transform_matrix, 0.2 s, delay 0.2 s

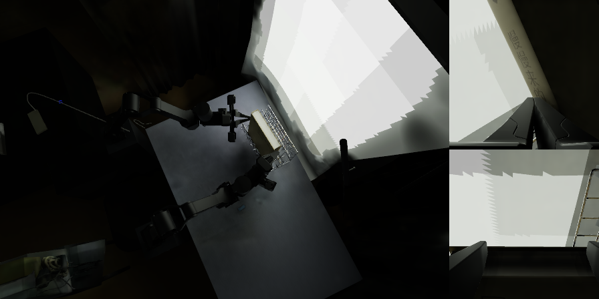R 561 -177 216, 95 31 3, 3 0 -100, 69. L 550 4 197, 88 -45 13, -36 -83 -43, 0. Camera 293 -323 1193, 11 24 -96, 91 -42 -1
right matrix: 0.315 0.027 0.949 0.561 -0.949 0.000 0.315 -0.177 0.008 -1.000 0.026 0.216; gripper: 0.069
left matrix: -0.305 -0.359 0.882 0.550 -0.330 -0.829 -0.452 0.004 0.893 -0.429 0.134 0.197; gripper: 0.000

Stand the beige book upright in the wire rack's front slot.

right matrix: 0.360 0.038 0.932 0.556 -0.933 0.003 0.360 -0.161 0.011 -0.999 0.037 0.202
left matrix: -0.337 -0.385 0.859 0.542 -0.315 -0.813 -0.489 -0.011 0.887 -0.436 0.152 0.186
